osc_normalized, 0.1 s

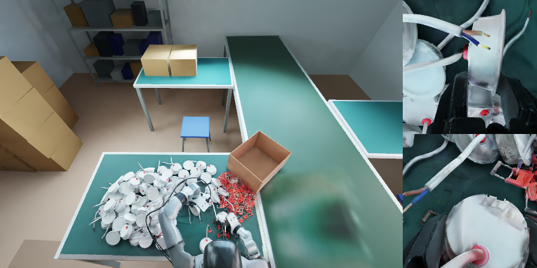R 252 -38 28, 65 59 -48, 65 -76 -4, 62. L 299 127 71, -13 6 -99, -74 66 13, 24. Camera -41 54 1085, 65 4 -76, 4 -100 -1

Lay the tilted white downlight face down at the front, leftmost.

[-0.002, -0.001, 0.007, -0.004, 0.003, -0.001, -0.25, 0.000, 0.000, 0.000, 0.000, 0.000, 0.000, 0.73]
